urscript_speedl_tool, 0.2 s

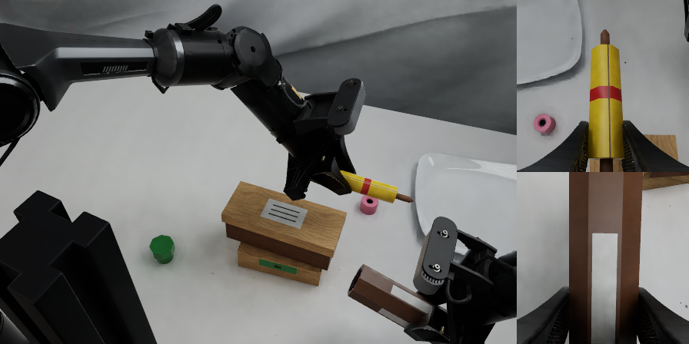R 198 501 248, -41 89 20, 45 1 89, 42. L 116 432 409, 64 76 -14, -35 12 -93, 21. Camera 616, 0 72 70, 100 0 0

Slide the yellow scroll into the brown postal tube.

speedl(in_tool([0.000, 0.000, 0.000, 0.00, 0.00, 0.00]), a=5) # right
rq_move(176) # right
speedl(in_tool([-0.124, 0.154, -0.087, -0.15, -0.19, -0.07]), a=5) # left
rq_move(227) # left
